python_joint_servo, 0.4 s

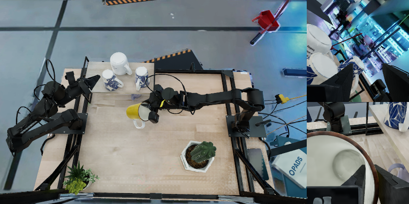R joints -6 103 70 8 3 2, 64 69 199, 15 89 -44, 99 -17 -1, 9. L joints 38 15 30 -13 -1 -48, 143 279 320, 63 -77 0, -52 -42 74, 34. Camera -288 16 1037, 40 0 -92, 2 -100 0
right.servo_j([-0.105, 1.799, 1.215, 0.143, 0.047, 0.039])
right.gripper.move(0.009)
left.servo_j([0.668, 0.266, 0.517, -0.235, -0.023, -0.842])
left.gripper.move(0.034)

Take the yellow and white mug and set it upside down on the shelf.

right.servo_j([-0.118, 1.721, 1.051, 0.458, 0.044, -0.020])
right.gripper.move(0.000)
left.servo_j([0.359, 0.288, 0.435, -0.097, -0.151, -0.940])
left.gripper.move(0.039)
